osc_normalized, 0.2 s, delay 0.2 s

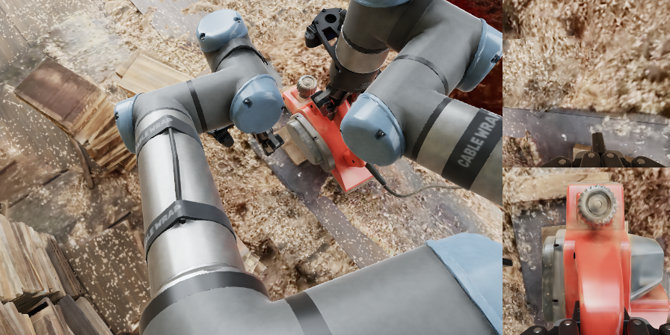R 554 85 161, -1 0 -100, 42 -91 0, 33. L 523 218 66, -23 -25 -94, 82 48 -32, 0. Camera 194 281 811, 37 -3 -93, -9 -100 0

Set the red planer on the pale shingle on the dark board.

[0.021, 0.023, -0.008, 0.008, 0.002, 0.016, 1.00, 0.000, 0.000, 0.000, 0.000, 0.000, 0.000, 1.00]
